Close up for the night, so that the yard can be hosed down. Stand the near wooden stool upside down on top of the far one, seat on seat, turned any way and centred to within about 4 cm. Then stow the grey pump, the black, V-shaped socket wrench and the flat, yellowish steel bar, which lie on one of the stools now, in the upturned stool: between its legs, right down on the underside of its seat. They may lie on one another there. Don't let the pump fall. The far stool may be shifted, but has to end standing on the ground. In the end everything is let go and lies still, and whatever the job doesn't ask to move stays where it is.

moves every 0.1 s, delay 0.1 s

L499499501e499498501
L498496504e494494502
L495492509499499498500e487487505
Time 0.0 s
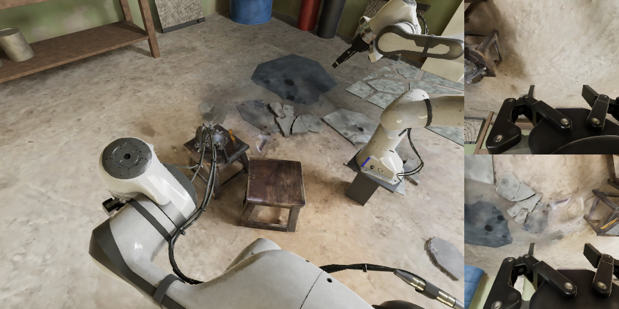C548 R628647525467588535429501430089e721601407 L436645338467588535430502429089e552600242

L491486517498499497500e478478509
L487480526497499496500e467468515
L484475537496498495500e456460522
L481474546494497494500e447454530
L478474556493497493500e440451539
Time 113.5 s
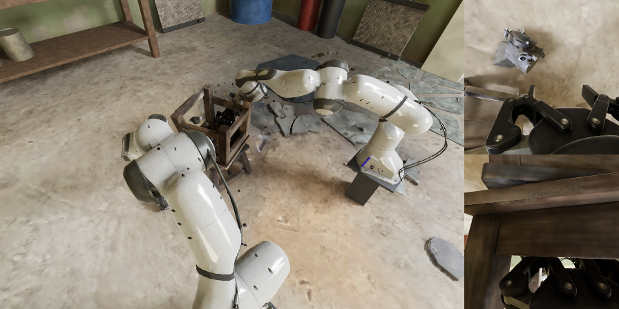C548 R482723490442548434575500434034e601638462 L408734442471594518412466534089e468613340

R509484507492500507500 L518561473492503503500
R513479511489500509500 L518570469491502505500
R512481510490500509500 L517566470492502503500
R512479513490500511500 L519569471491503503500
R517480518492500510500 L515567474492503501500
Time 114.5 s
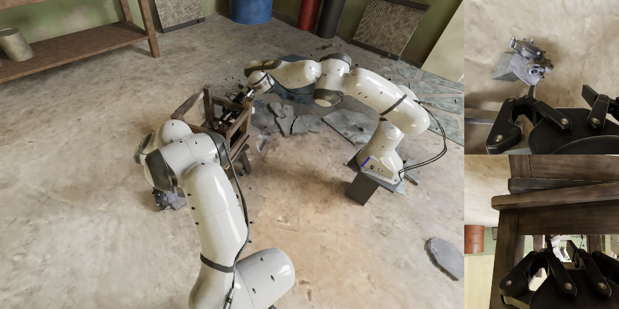C548 R491715504438537431574498433034e603634471 L412751437460591512415458533089e476619349

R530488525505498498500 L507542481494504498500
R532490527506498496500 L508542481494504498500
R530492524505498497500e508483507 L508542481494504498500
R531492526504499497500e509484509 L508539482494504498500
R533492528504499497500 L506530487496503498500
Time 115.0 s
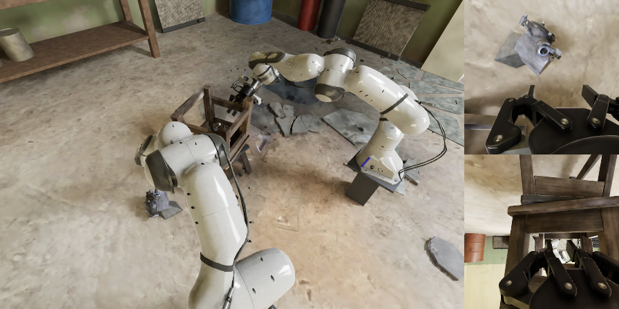C548 R500713515441547434574499433034e605630473 L413756435460591510416459536089e475621350

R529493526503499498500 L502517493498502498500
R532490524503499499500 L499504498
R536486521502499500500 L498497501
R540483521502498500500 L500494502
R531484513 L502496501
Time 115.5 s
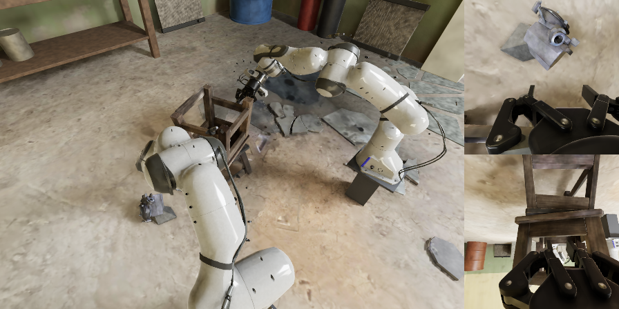C548 R510712526444554437574499432034e607626476 L413763432461592508416461538089e474625351

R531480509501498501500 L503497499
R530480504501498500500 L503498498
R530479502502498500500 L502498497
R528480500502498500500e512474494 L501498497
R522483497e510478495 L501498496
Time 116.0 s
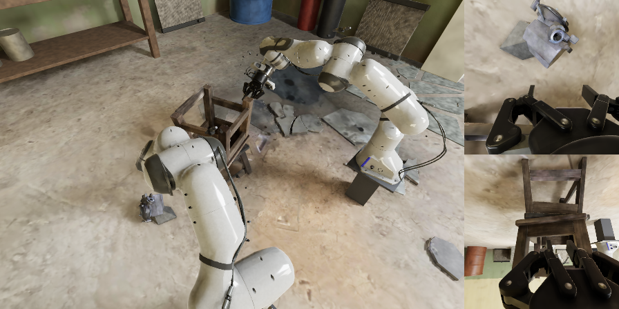C548 R521706533446559440574498433034e610621476 L414762433462592509416461539089e473625351

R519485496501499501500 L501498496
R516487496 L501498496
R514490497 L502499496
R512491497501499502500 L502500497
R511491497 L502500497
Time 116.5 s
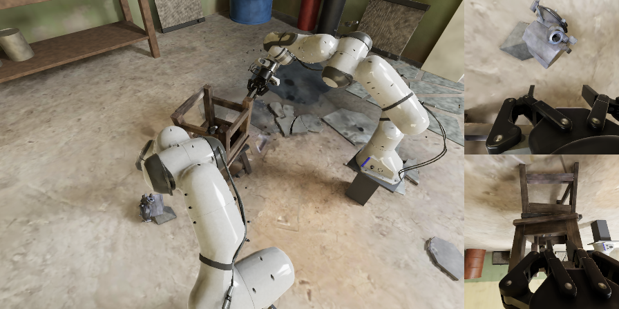C548 R527702534448561441574498433034e613615475 L413762433461592509416461539089e473625351

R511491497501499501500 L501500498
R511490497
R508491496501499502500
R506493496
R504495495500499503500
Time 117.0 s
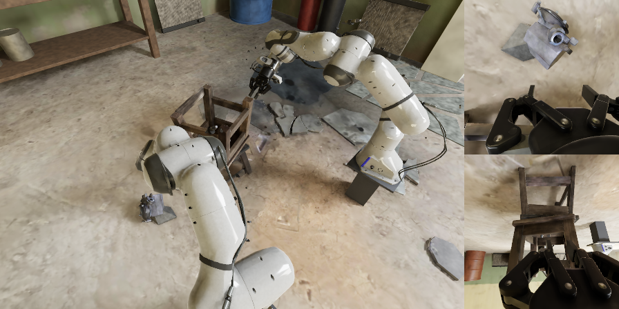C548 R530700535449563441574498433034e613614474 L414762432462592508416462539089e473624351

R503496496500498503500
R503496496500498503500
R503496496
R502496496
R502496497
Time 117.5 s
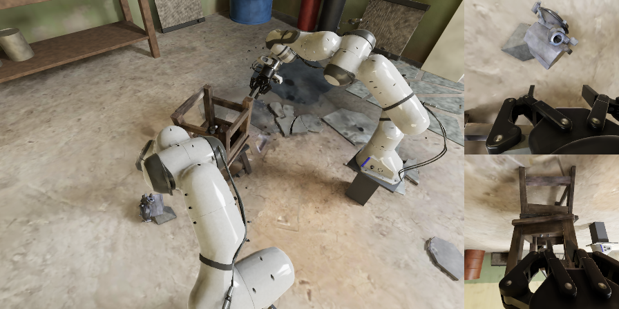C548 R531700534448562441575499433034e614613474 L414762432462592508416462539089e473624351

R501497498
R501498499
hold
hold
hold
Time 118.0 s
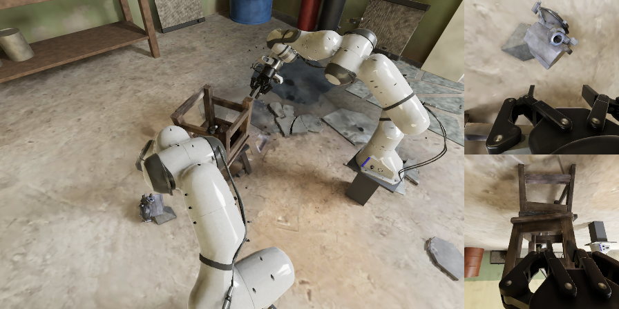C548 R531699533448561441575500434034e614612474 L414762432462592508416462539089e473624351

hold
L495500494500502500500
L490500488500504500500
L481500477500508500500
L474499470501511500500
L477498473501510501500
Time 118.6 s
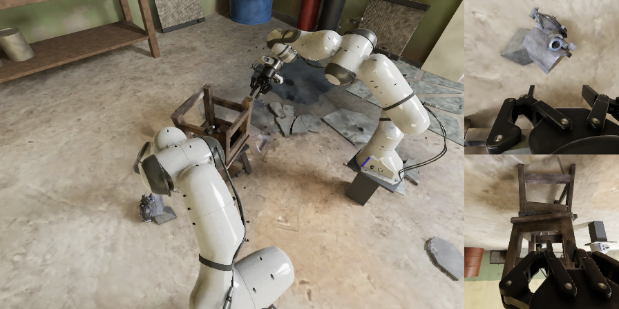C548 R531699533448561441575500434034e614612474 L412762430462592508417462541089e472624350

L479498474501510501500
L484497478501510501500
L488497481501510501500
L489497483501508501500
L491497487501507500500
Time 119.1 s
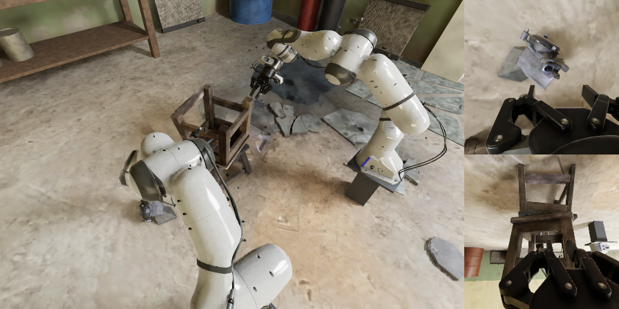C548 R531699533448561441575500434034e614612474 L403762420463592512422462550089e466622345

L493497489501506500500
L495497492501506500500
L497498493502505500500
L498498494502505500500
L498498494501505500500
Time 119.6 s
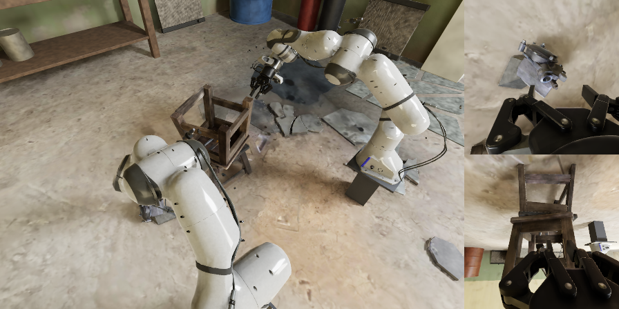C548 R531699533448561441575500434034e614612474 L399762415464592514425462554089e464621343

L497498493501505501500
L498498495501504501500
L500498497501503500500
L500498499
L501498500
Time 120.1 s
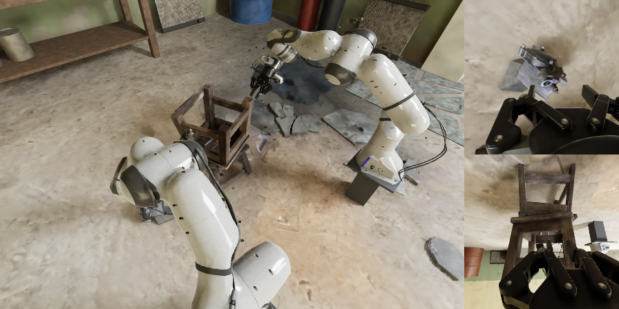C548 R531699533448561441575500434034e614612474 L398762413465592515427462557089e462621341

L502498501
L502498501
L502498501
hold
hold
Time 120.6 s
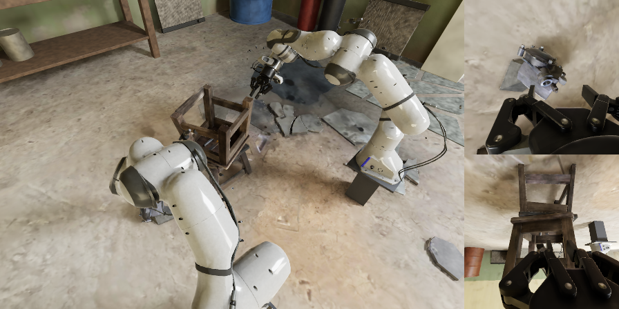C548 R531699534448561441575500434034e614612474 L398762413465592516428462558089e462621341

hold
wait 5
L498507501
L496514502501498501500
L493522504
L490530506500498501500
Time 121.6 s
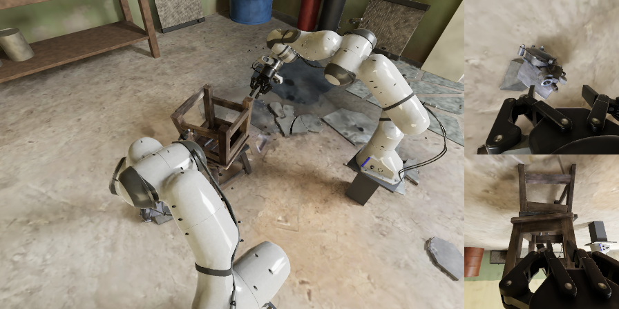C548 R531699534448561441575500434034e614612474 L398762413465592517427462557089e462621341

L487534509
L484535512
L483532513
L483529512
L484524511
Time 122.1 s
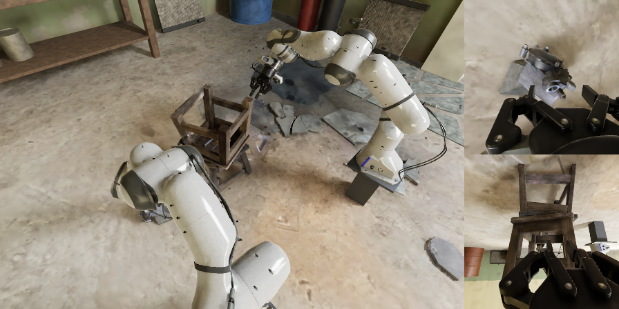C548 R531699534448561441575500434034e614612474 L397770413466593516427463557089e460628343

L485521511
L486517510
L488515509
L489514508
L490513508
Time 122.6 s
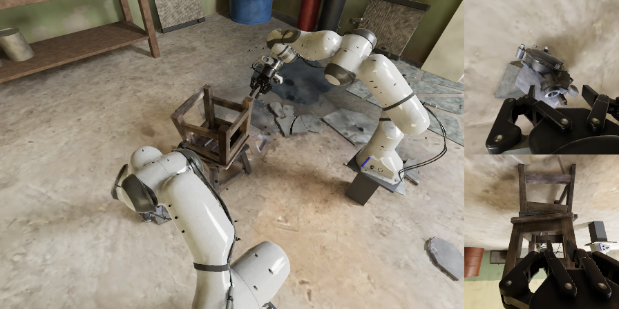C548 R531699534448561441575500434034e614612474 L395774414465592516427463557089e458632344

L491513507
L492512507
L492512507
L492512507
L492511506
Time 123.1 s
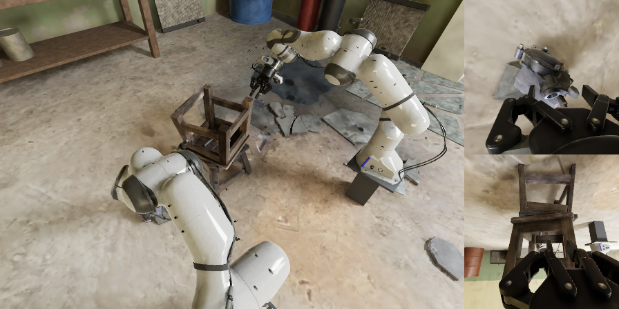C548 R531699534448561441575500434034e614612474 L394775414465592516427462557089e458634344

L493510506
L493510506
L493509506
L493509506501499501460
L494509505500500501460
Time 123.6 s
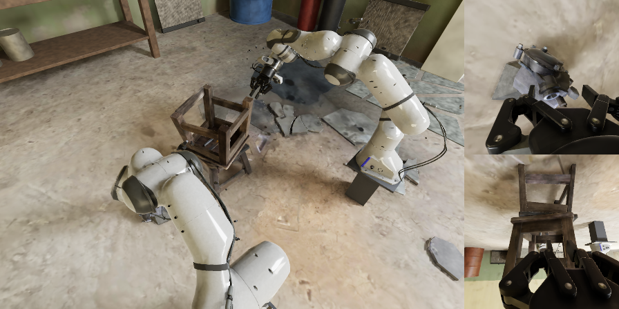C548 R531699534448561441575500434034e614612474 L393776415465592516426462556087e458634344

L496507504500501501460
L497503504500501501460
L497503504500501501460
L497503504500501501460
L497503504500501501460
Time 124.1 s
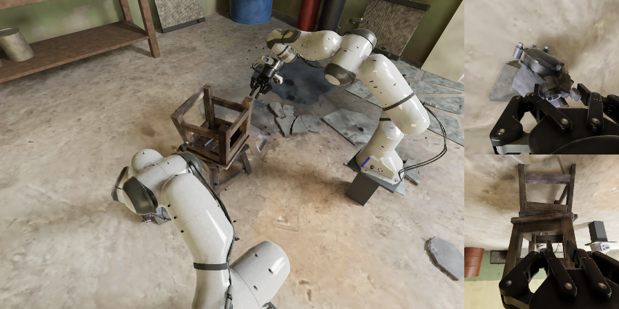C548 R531699534448561441575500434034e614612474 L393777415465592516426462555074e458636344

L497503504
L497503504
L497503504
L497503504
L497495504
L497487504
L497477504
L497466503
L497460503
L497453503
L497453503
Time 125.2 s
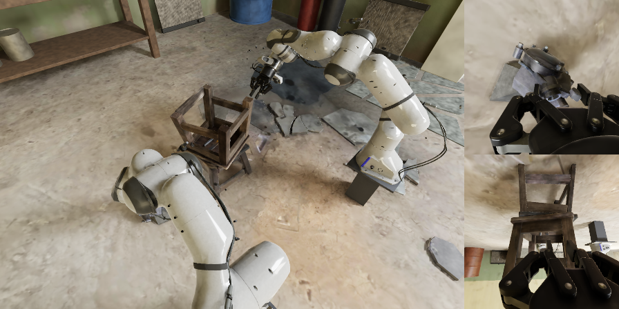C548 R531699534448561441575500434034e614612474 L393777415465592516426462555074e458636344

L497453503
L497454503
L498455503
L497457503
L496459504
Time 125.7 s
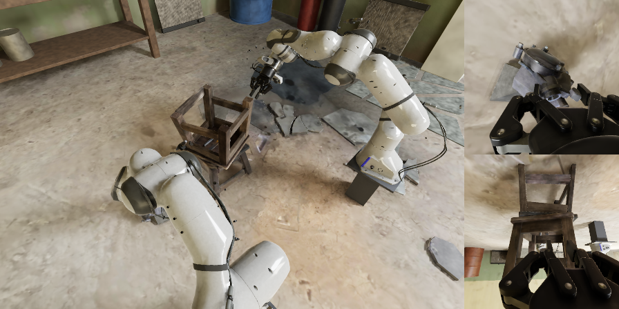C548 R531699534448561441575500434034e614612474 L393775414466593515426463556074e457634343

L495464505
L494469507502500502490
L493476508502500502490
L493484508
L495493506
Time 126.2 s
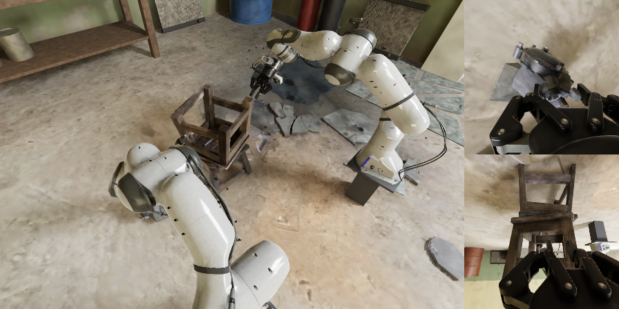C548 R531699534448561441575500434034e614612474 L393767415465592515426463556074e459627342

L497500503
L499505501
L499506501
L499505502
L498504503
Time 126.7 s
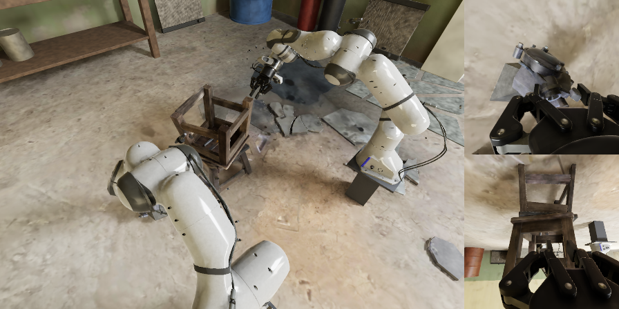C548 R531699534448561441575500434034e614612474 L393765415464592516427462556074e459626341

L498503504
L498503504
L497502504
L497501505
L497500505
